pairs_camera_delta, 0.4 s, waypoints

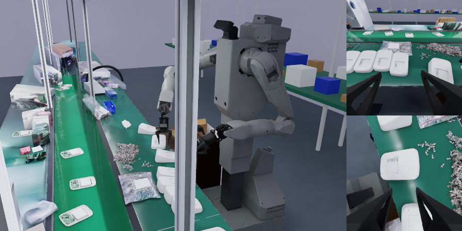R -59 168 1897, -1 98 -18, -100 -1 0, 55. L 94 183 1667, -87 45 -19, -36 -31 88, 89. Camera 883, 0 -94 -34

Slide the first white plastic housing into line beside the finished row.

R: position x=+10 y=+50 z=+12 rotation rx=+0.2 ry=-0.2 rz=-0.4 grip=-1 | L: position x=-1 y=-3 z=-1
